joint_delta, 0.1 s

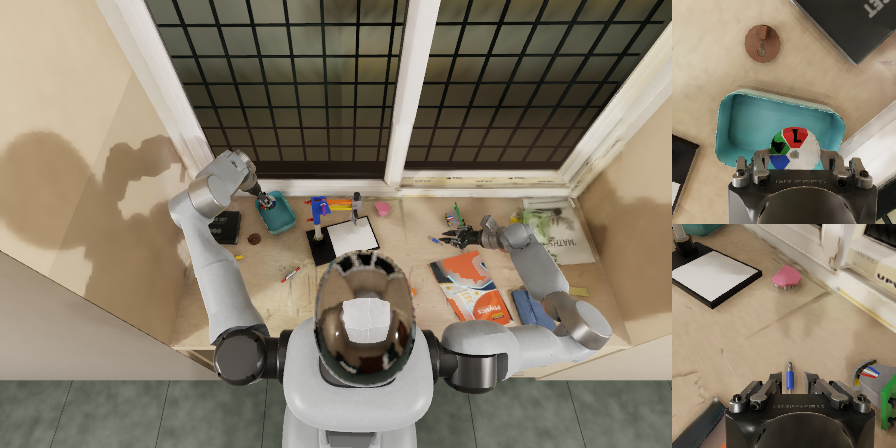R joints -37 28 -18 72 35 -8 -49, 526 -347 55, 41 58 -70, 81 -58 0, 25. L joints 146 65 -44 -52 76 -17 -39, 659 316 92, 18 -19 -96, 74 68 1, 60. Camera -151 26 1309, 50 2 -86, 0 -100 -2

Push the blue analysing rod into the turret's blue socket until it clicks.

R498509497492496505504501 L500500500500500500500459
